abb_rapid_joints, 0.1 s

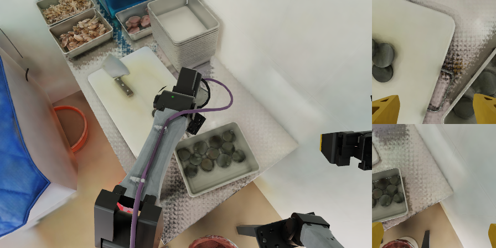R joints -21 58 98 -90 -5 -11, 176 -279 357, 63 -14 -76, -15 -99 5, 93. L joints -29 111 97 -54 -2 19, 404 14 143, 36 -16 -92, -71 -69 -16, 63. Camera 93 85 750, 43 -10 -90, -22 -97 0
T_ROB_R: MoveAbsJ [-20.7,58.2,97.8,-89.7,-5.3,-11.0], vmax, fine, tool0;
T_ROB_R: g_MoveTo 93.0;
T_ROB_L: MoveAbsJ [-28.9,110.5,97.4,-53.8,-2.1,19.2], vmax, fine, tool0;
T_ROB_L: g_MoveTo 63.5;

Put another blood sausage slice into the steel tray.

T_ROB_L: MoveAbsJ [-24.1,123.7,113.0,-58.2,-5.9,2.7], vmax, fine, tool0;
T_ROB_L: g_MoveTo 64.8;
